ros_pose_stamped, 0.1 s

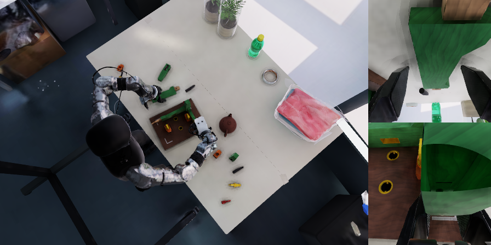R 346 -57 30, 14 78 -61, 98 -19 -1, 26. L 304 177 12, 46 -13 -88, 26 97 0, 63. Camera 107 -282 1257, 15 21 -97, 79 -61 -1
right_pose: {position: {x: 0.3459, y: -0.0570, z: 0.0298}, orientation: {x: -0.692, y: -0.570, z: -0.337, w: 0.286}}
right_gripper: {position: 0.0261}
left_pose: {position: {x: 0.3042, y: 0.1768, z: 0.0120}, orientation: {x: 0.125, y: 0.960, z: -0.033, w: 0.246}}
left_gripper: {position: 0.0627}

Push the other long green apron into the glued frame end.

right_pose: {position: {x: 0.3458, y: -0.0570, z: 0.0298}, orientation: {x: -0.692, y: -0.570, z: -0.338, w: 0.287}}
right_gripper: {position: 0.0000}
left_gripper: {position: 0.0591}
